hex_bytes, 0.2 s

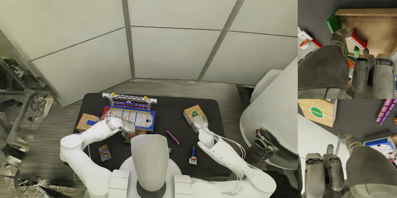R 333 1103 530, 9 86 49, -14 50 -85, 21, tips -48 -75 196, -44 -102 195, -28 -73 99, -8 -77 94, 10 -84 84. L -101 1289 481, 9 99 -15, 84 0 54, 57, tips -57 60 197, -54 127 196, -28 77 99, -7 79 94, 11 85 83. Camera 1320, 2 84 54, 100 -2 0

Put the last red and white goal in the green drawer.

800800800800800800C2A800800800800800800800800800800800800800800800800800800800800800610800800800800800800800800800800800800800800800
